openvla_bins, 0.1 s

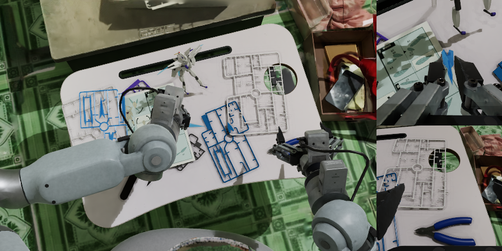R 253 -1 1103, -7 -63 78, 100 -10 1, 92. L -27 -54 1223, 14 -33 93, 97 23 -7, 13. Camera 1207, 0 -25 -97

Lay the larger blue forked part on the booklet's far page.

128 128 128 128 128 128 255 121 127 128 128 128 128 21
